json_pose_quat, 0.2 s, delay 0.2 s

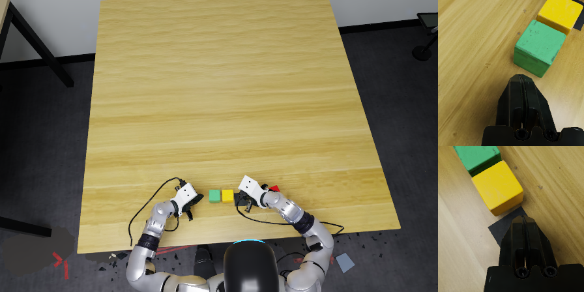R 311 -11 46, 34 61 -72, 87 -49 0, 0. L 307 135 36, 41 -71 -58, -86 -51 1, 0. Camera 58 60 1086, 39 1 -92, -2 -100 -1
{"right": {"position": [0.311, -0.011, 0.046], "rotation": [0.190, -0.802, -0.465, -0.323], "gripper": 0.000}, "left": {"position": [0.307, 0.135, 0.036], "rotation": [0.232, 0.773, -0.436, 0.398], "gripper": 0.000}}

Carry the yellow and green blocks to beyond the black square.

{"right": {"position": [0.308, 0.017, 0.036], "rotation": [0.192, -0.801, -0.466, -0.322]}, "left": {"position": [0.308, 0.108, 0.033], "rotation": [0.234, 0.771, -0.438, 0.398]}}
